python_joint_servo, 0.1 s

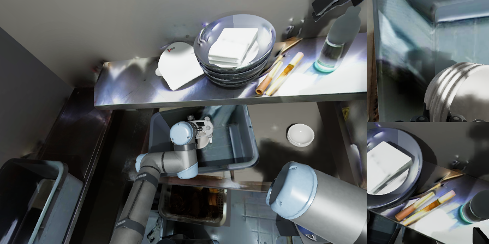R joints 47 -100 42 -52 -67 -43, 389 -349 731, 50 5 -86, 6 -100 -3, 87. L joints -103 -82 -123 -34 91 87, 480 68 248, 50 -9 -86, -85 15 -51, 19. Camera 6 -3 1062, 54 12 -83, -19 -95 -26
right.servo_j([0.813, -1.749, 0.730, -0.913, -1.178, -0.745])
right.gripper.move(0.087)
left.servo_j([-1.790, -1.434, -2.148, -0.595, 1.593, 1.526])
left.gripper.move(0.019)

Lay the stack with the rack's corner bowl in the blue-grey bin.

left.servo_j([-1.792, -1.598, -2.169, -0.417, 1.602, 1.521])
left.gripper.move(0.000)
